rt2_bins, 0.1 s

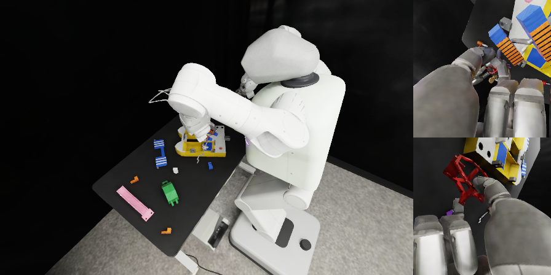R 377 -307 104, -14 78 -61, -36 54 76, 30, tips -46 -77 197, -45 -117 199, -24 -79 96, -4 -83 91, 16 -88 80. L 332 30 218, -41 -43 -80, 90 -31 -29, 11, tips -40 84 193, -41 103 193, -25 76 100, -5 79 94, 14 83 85. Camera -22 656 935, 36 -57 -74, -84 -54 0

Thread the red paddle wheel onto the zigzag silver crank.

0 127 132 129 130 132 128 216 128 128 128 128 128 128 128 128 128 128 128 128 128 128 128 128 125 132 124 129 126 255 128 128 128 128 128 128 128 128 128 128 128 128 128 128 128
